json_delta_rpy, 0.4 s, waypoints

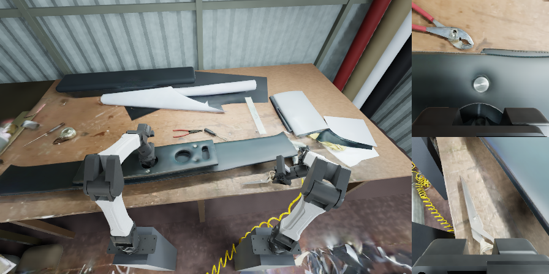R 282 -369 24, 14 66 -74, 98 -19 1, 6. L 362 290 60, 21 4 -98, 17 -99 0, 16. Camera -110 -13 872, 63 1 -77, 0 -100 0

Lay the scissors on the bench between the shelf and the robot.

{"right": {"position": {"x": -6.2, "y": 2.7, "z": -1.8}, "rotation": {"roll": 0.1, "pitch": 0.8, "yaw": -0.1}, "grip": 0.00}, "left": {"position": {"x": -3.5, "y": 0.5, "z": 1.2}, "rotation": {"roll": 0.3, "pitch": 0.2, "yaw": 0.5}, "grip": 0.00}}
